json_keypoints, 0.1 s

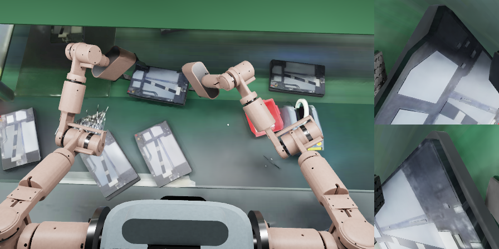R 625 -3 87, 44 40 -80, -57 -56 -60, 82. L 657 209 89, 28 -47 -84, 40 -74 54, 82. Camera 46 -11 1159, 33 0 -94, 3 -100 1
{"right": {"points": [571.5, -51.1, 183.2, 653.6, 26.2, 117.8, 595.7, -31.3, 56.6]}, "left": {"points": [623.3, 264.9, 189.3, 676.9, 171.3, 116.2, 636.4, 246.7, 60.9]}}

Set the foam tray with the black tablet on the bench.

{"right": {"points": [542.4, -73.0, 188.4, 621.4, 7.5, 123.0, 565.2, -51.4, 61.8]}, "left": {"points": [599.1, 239.9, 193.1, 645.7, 142.5, 120.2, 610.2, 220.1, 64.8]}}
